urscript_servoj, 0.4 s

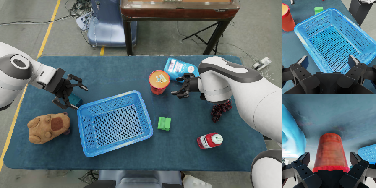R joints -26 30 22 -116 58 138 10, 624 -191 101, 23 68 -69, -94 33 1, 85. L joints 2 9 14 -120 -35 101 95, 483 261 227, -19 -62 -76, -96 29 0, 85. Camera 253 -31 859, 38 3 -92, 5 -100 -2
servoj([-0.4519, 0.5274, 0.3788, -2.0277, 1.0155, 2.4148, 0.1693]) # right
rq_move(0) # right
servoj([0.0402, 0.1542, 0.2512, -2.0986, -0.6155, 1.7615, 1.6515]) # left
rq_move(0) # left

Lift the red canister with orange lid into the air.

servoj([-0.4420, 0.5431, 0.3847, -2.0535, 1.0509, 2.4780, 0.1405]) # right
servoj([0.0402, 0.1580, 0.2528, -2.0963, -0.6161, 1.7594, 1.6534]) # left
